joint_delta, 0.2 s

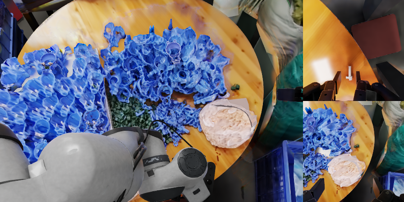R joints -4 -63 -7 -160 -2 126 -9, 353 -360 410, 48 2 -88, 0 -100 -2, 88. L joints -33 12 -27 -150 18 159 29, 198 -78 48, 1 1 -100, -96 28 -1, 31. Camera 73 18 965, 44 -2 -90, -4 -100 0

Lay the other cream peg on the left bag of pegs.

L481540529511545524466499
